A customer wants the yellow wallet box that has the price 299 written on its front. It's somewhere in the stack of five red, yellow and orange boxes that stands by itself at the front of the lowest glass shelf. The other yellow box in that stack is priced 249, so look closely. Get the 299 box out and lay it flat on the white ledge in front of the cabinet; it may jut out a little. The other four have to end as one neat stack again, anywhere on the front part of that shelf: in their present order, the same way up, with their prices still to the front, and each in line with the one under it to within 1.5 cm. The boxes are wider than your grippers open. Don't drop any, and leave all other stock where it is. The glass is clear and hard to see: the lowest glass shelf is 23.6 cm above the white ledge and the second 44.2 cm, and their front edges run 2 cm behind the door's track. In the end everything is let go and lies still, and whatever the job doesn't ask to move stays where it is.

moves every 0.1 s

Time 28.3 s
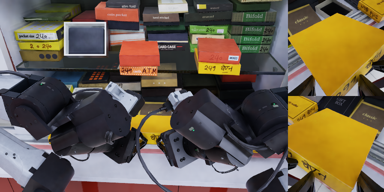C532 R509586344456555570585500553050 L492586345555556562576497435050

R474520488494496518500 L525522488492499486500
R476520488496497517500 L526521488494498484500
R478521488498499517500 L526520488496497483500
R477511491499500517500 L525510490497497482500
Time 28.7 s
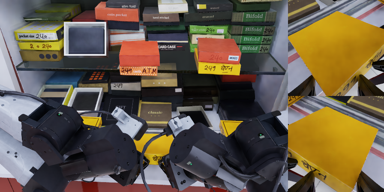C532 R510601342457558569584500554050 L493600343554559560576497435050

R476508491499500518500 L524507491497496482500
R475506491499500519500 L524505491497496482500
R475500492499499520500 L523498492497496482500
R475497492498499520500 L523496493497497482500
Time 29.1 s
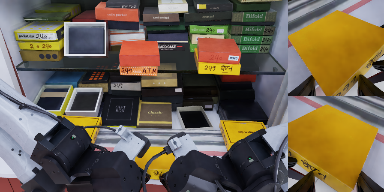C532 R511612340457559569584498554050 L494611341553560560576499435050

R475495493498499519500 L523494494498497482500
R475491493499499518500 L522490494498497482500
R474491493499499518500 L522489494499497482500
R473491493498499518500 L522489495498497483500
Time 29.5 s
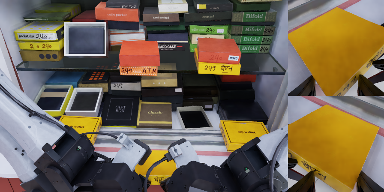C532 R511616339457558569584498554050 L494616340552560561576499435049

R474490493497498517500 L521487495498497483500
R474490493497498517500 L521487495497497483500
R474490493497498517500 L521487496497498483500
R474490493497498516500 L520487495497498484500
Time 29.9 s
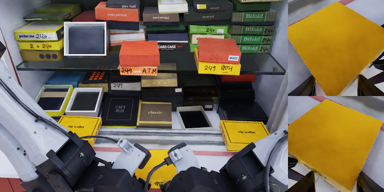C532 R511619339457558569584498554050 L494619340553559561576499435049

R475490494497498515500 L520487496498498485500
R476490494497498515500 L519487496498498486500
R477492493497497514500 L518488496498498486500
R477490493497497514500 L517486496498498486500
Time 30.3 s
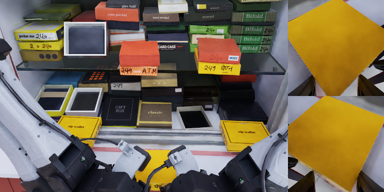C532 R511621339457558569584498553050 L494620340553559561576499435049

R477488494497498514500 L518484496498498486500
R478487494497498513500 L518483496498498486500
R478487494497498513500 L518483496498498487500
R478486494497497513500 L518483496498498486500
R478486494497497513500 L518482496498498486500
R478486493497498513500 L518482496498498486500
R478486494497498513500 L517482496498498487500
R478486494497498513500 L517483496498498487500
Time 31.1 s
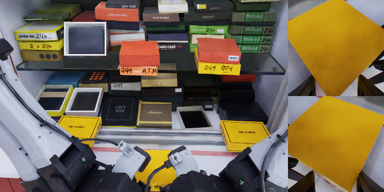C532 R511621339457558569584499553050 L494621340553559561576499435049

R487492496498498508512 L510487500500498491512
R495497498499499503512 L503491504503497495512
R507500500501500498513 L493493508505497499513
R520504502502501492506 L482496512507497504507
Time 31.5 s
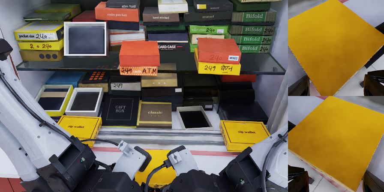C532 R510620338455557568584502554063 L495620340554559560576497435063

R517500500500500491500 L484493510505498506500
R511497499498499491500 L486492508504499508500
R508488501497499490500 L488484509503499510500
R507479503497499490500 L488475510502499511500
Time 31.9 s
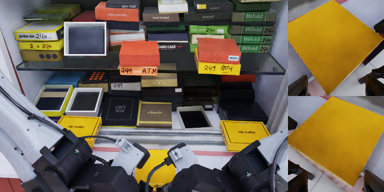C532 R511618337454560566583501556066 L494617339555561557574496433066

R509466507499500492500 L490463513504499509500
R512460509501499492500 L492456516505499507500
R517452516505500494500 L499447521508499503500
R520447522507500497500 L505442526509499500500
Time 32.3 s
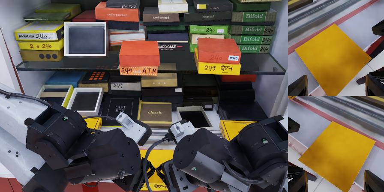C532 R511601341453559566583504556066 L495601342555561557575495434066

R526446527510500499500 L510441532512499497500
R530447530513499500500 L513443534514500496500
R532453528514498498500 L517448533516500496500
R531459524514497497500 L521449532516501495500
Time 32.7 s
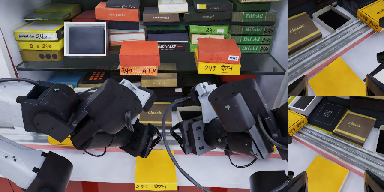C532 R520582352453545576586507550066 L500585352557551564576496435066

R528461519514494497500 L527449529517502492500
R525460515515492499500 L531450528517502490500
R524458513518489502500 L538450526518504488500
R521456510520486504500 L542448526519505486500
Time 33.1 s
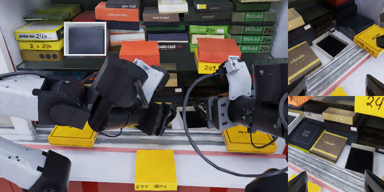C532 R533573361460536584591502542066 L507576359562540567574500432066

R516458506521482504511 L543449525519506484505
R506459501523477504511 L542449522519507482505
R497463498521476503506 L535453518517506483500
R496469498519477503500 L531458515516505484500
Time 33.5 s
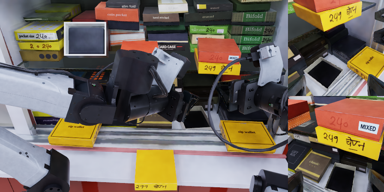C532 R546561367459516590591499542076 L522567366571523566567505426071

R494478497516479503500 L526462513514504485500
R500485499513484503500 L522467513512503487500
R501490499509488503500 L515472512510501489500
R502491499507491503500 L511473511509500489500
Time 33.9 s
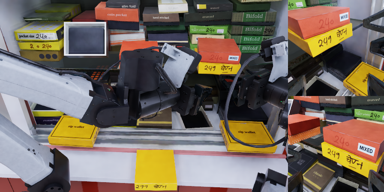C532 R548556368447503585585494553076 L529563368576511564563507423071

R503493499506494503500 L509475510508499490500
R506496500504496503500 L508479511506499492500
R506497501503497504500 L506481511505498493500
R507498502502498504500 L505482511505498493500
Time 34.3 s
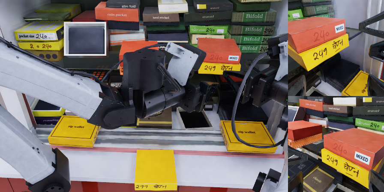C532 R549553368444496583583491556076 L533561369579504562561508421071

R505500502501499504500 L503483510504498494500
R507500502501499504500 L503485510504498494500
R508500502501500504500 L504485511504497494500
R508502502499500504500 L502486510503497495500
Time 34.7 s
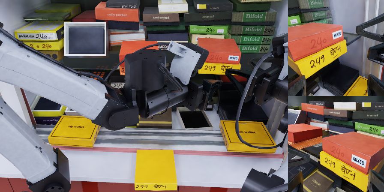C532 R551552369442493581582490557076 L535560370580500560560509421071

R505502501499500504500 L500487510502497496500
R503503500498501503500 L497487510502496496500
R503505501497501504500 L497488510501496497500
R504507502496502504500 L497489509501496497500
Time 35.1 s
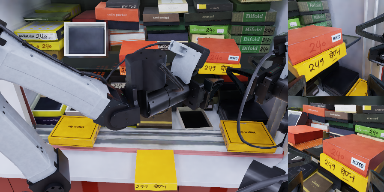C532 R551551368441492581581489558076 L536558370580498560560509420071

R504507502496502504500 L497491509501496498500
R504506502496502504500 L497493508501496498500
R503505501498501503500 L497497506500497499500
R502503501 L498499504
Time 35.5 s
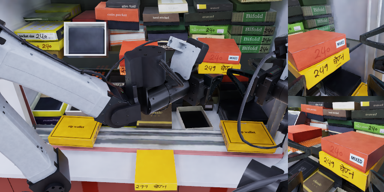C532 R551553369442493581582493557076 L535556371579496561561508421071

R501502500 L499500503
hold
hold
hold
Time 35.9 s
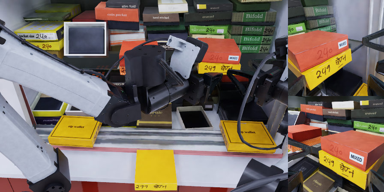C532 R551553369442493581582493557076 L535556372578496562562508422071

hold
hold
hold
hold
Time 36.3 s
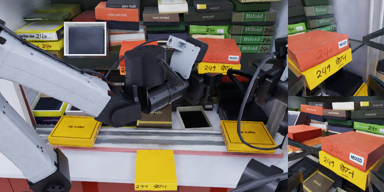C532 R551553368442492581582493557076 L535556372578496562562508422071

R504498510502499498500 L501499507500497501500
R508495520504497495500 L501497516500493501500
R511494530504499495500 L504496522500496500500
R510487534506502494500 L506497524500500500500
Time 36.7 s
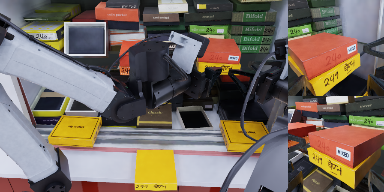C532 R555556376441494581581499559076 L535555378574496567567508426071

R504481522509504492500 L505500515
R503482518509504492500 L506499511500504499500
R502484517508502493500 L506498511500504498500
R499491516506500495500 L505503511500503498500
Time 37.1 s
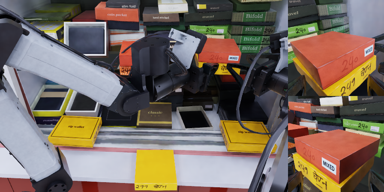C532 R555555381443493582582494557076 L535555383574496567567508426071

R499498512505500496500 L504507506
R497501506504501496500 L504509499500503499500
R496499502505500496500 L502507497500503499500
R494501501504499497495 L501509497500502500495
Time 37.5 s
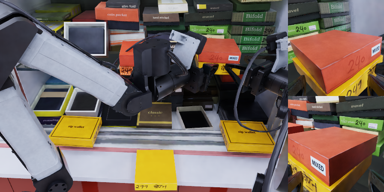C532 R556557385443494582582495557076 L536557386574496567567508426070

R494503500503499498495 L501511497499502500495
R493504500502498498500 L502515497
R494501500502498498500 L502515497
R494502499 L501513497500502501500
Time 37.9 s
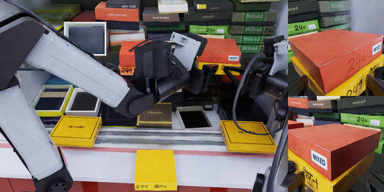C532 R555559385442494581582495557072 L537558387574495567567508426067

R494504498501497499500 L501510496
R494504498 L500509496
R495501499501497499500 L500510496
R494498498501497498500 L500510496
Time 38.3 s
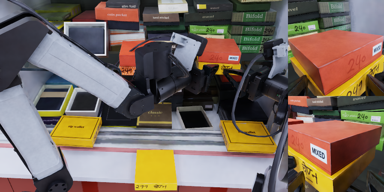C532 R555561385442494581582496557072 L537558387574494567567508426067

R494497498501497498500 L500510496
R494497498501498498500 L500509496
R494497498502497498500 L500505497
R495496498502498498500 L500502498
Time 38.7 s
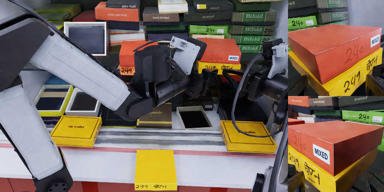C532 R554560384442494581581496558072 L537560386575496566566508425067

R497497499
R498498499
R499498500
hold
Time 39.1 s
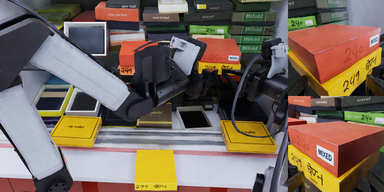C532 R554560384441494580580494559072 L537560386575496566566508425067

hold
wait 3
R493497499499496500500 L508496495501504500500
R486496498499492501500 L516493489501508500500
R483496495499490500495 L518493486501510500495
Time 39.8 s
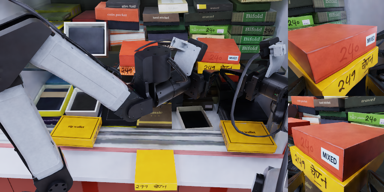C532 R552560384439494579579494561071 L538561385576496564564508424066

R484498493499489499495 L518493485501511500495
R486499493499490499495 L517493486501510500495
R485499492499490499495 L517493485501510501495
R485493492500490498495 L517488485501510500495
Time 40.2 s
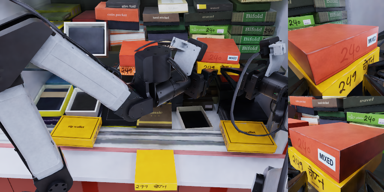C532 R552560385440494579580495560065 L538561386576496565565508425059

R484487491502489497495 L517483484502510500495
R483483488502488497495 L516477482502510500495
R481479484503488496495 L515471480503510499495
R479478480504487496495 L514468477503510498495
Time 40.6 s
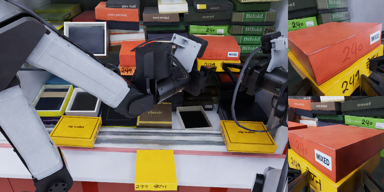C532 R553556385440494580580495559060 L537558386575497566566508426054

R479478479504486495495 L515467476503510497495
R479486481503486496495 L515474478503510498495
R480492484501485497495 L516479480503510498495
R479496485500485497500 L516483481503510499508
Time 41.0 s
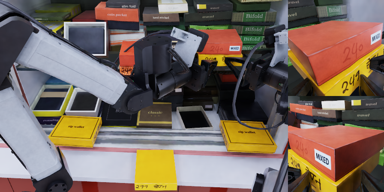C532 R553552383441492580581492558058 L537555385575495566566508426053

R479497485500485497508 L516484481503510499500
R479497485500485497500 L516484481503510499500
R479496485501485497500 L516483481503510498500
R479496485501485497500 L516483481503510498500
R479495485501485497500 L516482481503510498500
R479495485499485498500 L516481480502509500500
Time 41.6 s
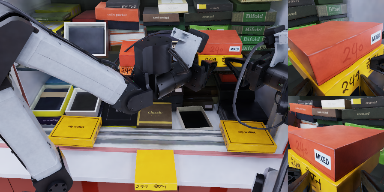C532 R553553383441493580581493559057 L537555385575496567567508426052

R479494484496485500500 L515480479501509502500
R478483486497488500500 L511472477501510503500
R477473488499491499500 L506464475501511503500
R465463490501493498500 L492457473501513501500
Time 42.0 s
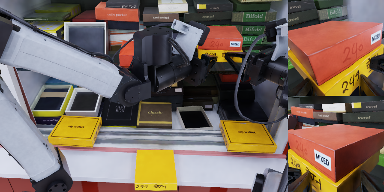C532 R551548383441494580581496559057 L535550384574499567567509426052

R454460492502495498500 L481455473501514501500
R448469495502495498500 L474471474500515501500
R450480497502497499500 L475488476499517502500
R462493499500497499500 L487502477498518504500
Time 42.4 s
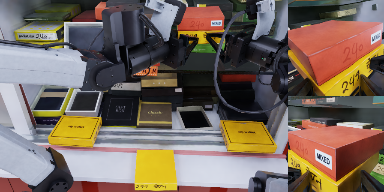C532 R537537381440491579580492560057 L521540383573496569569508428052

R461501501499496499500 L488509477497518504500
R458499502500496499500 L486507477497518503500
R457494502502495499500 L485505477498518501500
R455488501504494500500 L484501476499519500500
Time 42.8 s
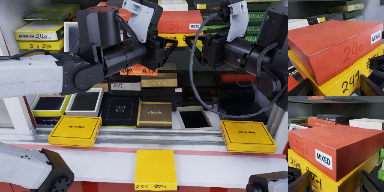C532 R525539383439494579579494561057 L509541384572499569569508428052

R454484499506493501500 L486498476499520500500
R454481498508493502500 L486496476500520499500
R451481498508492502500 L485494478501520499500
R450483499507490502500 L485494480502519498500
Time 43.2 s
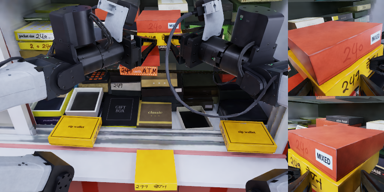C532 R513539384438494578578493562057 L497541385571498570570507429052

R457485499506491502500 L492493480502519498500
R460490496506490502500 L495495479503518498500
R461494492505489501500 L496494479504517498500
R465502489504489501500 L500492476506517498500
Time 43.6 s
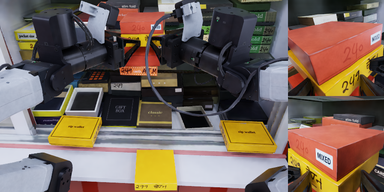C532 R503541386437495577577493563057 L487543387570498571571506430052

R470506488503489500500 L506489476508516497500
R476509487502489500500 L511487477509516497500
R479513487502489500500 L514490477508515498500
R480515487501488500500 L515492478507515498500
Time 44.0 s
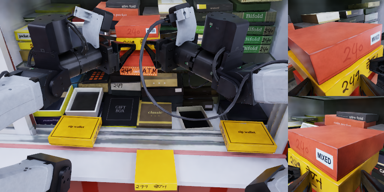C532 R501543386437494577577492563057 L485545387570497571571506430052

R480513487501488500500 L515491478507514498500
R480512487500488499500 L515489479506514498500
R480513487499488499500 L515490479505514499500
R480515487498488498500 L515492479504514499500
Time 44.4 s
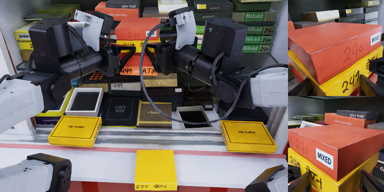C532 R501545386437494577577492563057 L485547387570496571571506430052

R480518487497488498500 L515495479503515499500
R480518487497488498500 L515496480503515499500
R480517487497488498500 L516495480503515499500
R480517487497488498500 L516495480502514499500
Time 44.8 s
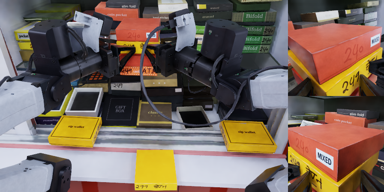C532 R501545386437494577577492563057 L485547387570495571571507430052

R480516488497488497500 L516495480502514499500
R480516488497488497500 L516495480502514500500
R480516488497488497500 L516495480502514500500
R480516488497488497500 L516495480502514500500
R480516488497488498500 L516495480502514500500
R480516488497488497500 L516495480502514500500
R486515492496492498514 L512495485501511499514
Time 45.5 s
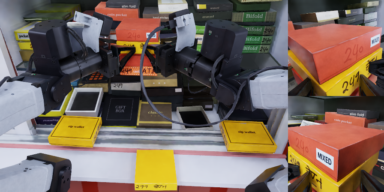C532 R501546386436493577577492563060 L486547387571495570571507430055

R492515496496495498508 L507495489501507499509
R500514499495498497508 L500494493499503499509
R510512501495501497500 L493494499498499500500
R511511491495502497500 L490495490497498500500
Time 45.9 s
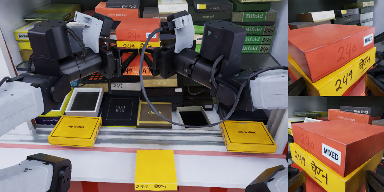C532 R500547385435495576576492565069 L486547385573496569569507428066

R511506482496504498500 L488496482497496500500
R507499473499503500500 L491491472499497500500
R503500473 L492489471501498500500
R502504478498503499500 L495492476
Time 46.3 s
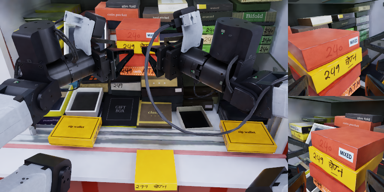C532 R502542375434493575575493566069 L484544377572494569570507429066

R503507485497504498500 L496495482498498501500
R504508491497504498500 L496494485
R504508494497504498500 L496492487
R503507495498504498500 L495492488
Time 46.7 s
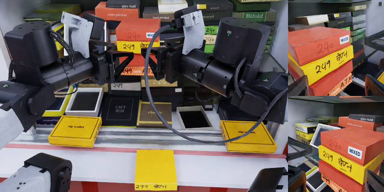C532 R501542370434494575575493566069 L484544373572495569569507428066

R503505495499503499500 L496491489501498500500
R503503495499503499500 L495491490
R503502496499503499500 L496491490
R502502495 L496490489
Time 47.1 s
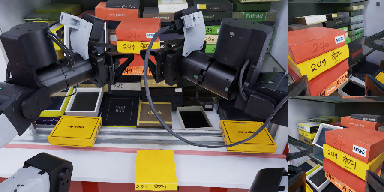C532 R501541368434494575575493566069 L484544370572495569569507428066

R503501496 L496489490
R504500499 L495490494
R505499501500503501500 L495491496
R504499503 L495492497
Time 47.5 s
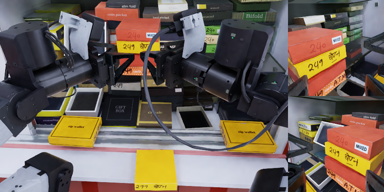C532 R501542366434496575575492566069 L484544369572496569569507428066

R503499502 L495491497
R503499502 L495490496
R503499502 L495490496
R502499502 L496491496
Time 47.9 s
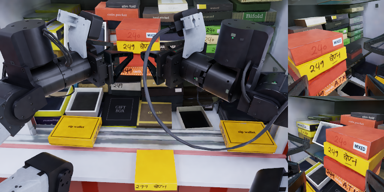C532 R501542367435496576576492565069 L484542368572495570570507429066

R502499501 L498496498
hold
hold
hold
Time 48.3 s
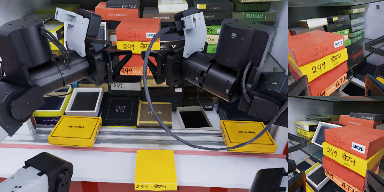C532 R502542367436495576576493564069 L483541368571495571571508430066

hold
hold
hold
hold
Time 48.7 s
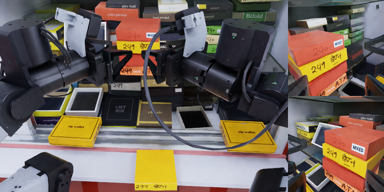C532 R502541367436495576576493564069 L483542368571495571571508430066

hold
hold
hold
hold
